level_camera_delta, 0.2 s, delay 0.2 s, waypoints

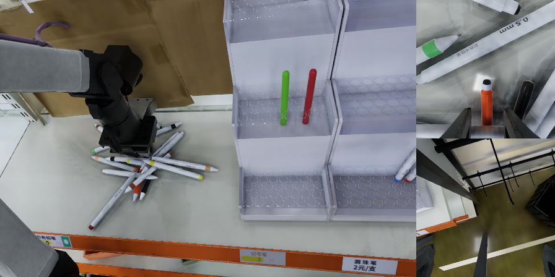R 415 248 66, 16 89 42, 92 2 -39, 90. L -234 531 354, 1 100 4, 99 0 -12, 26. Camera 550, -14 81 57, 98 18 0

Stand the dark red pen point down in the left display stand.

R500500500500500500500 L501505507514500498493
